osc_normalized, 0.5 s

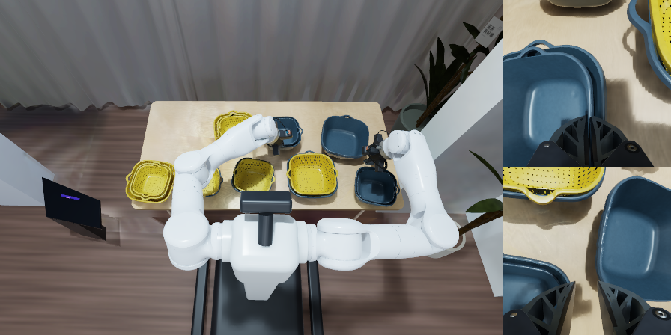R 429 -444 148, 29 19 -94, 96 -4 29, 21. L 538 -99 78, 28 -41 -87, -96 -8 -27, 2. Camera -193 31 1240, 46 0 -89, 1 -100 0

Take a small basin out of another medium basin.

[-0.065, 0.196, -0.021, -0.020, -0.009, 0.123, 0.44, -0.005, 0.057, 0.403, -0.001, 0.000, -0.002, 1.00]
